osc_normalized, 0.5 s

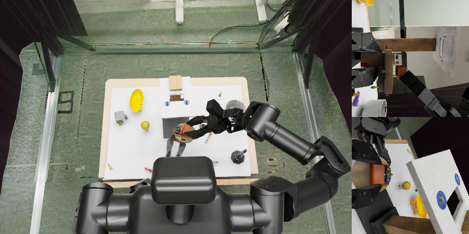R 345 -56 208, 1 75 -66, 93 -24 -26, 47. L 329 -11 144, 96 -27 7, -27 -96 -1, 28. Camera 3 16 1334, 34 -1 -94, -2 -100 1

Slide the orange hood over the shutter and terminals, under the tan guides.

[-0.014, -0.001, -0.044, 0.008, 0.003, 0.000, 0.37, -0.002, 0.000, -0.002, 0.000, 0.000, 0.000, 0.74]
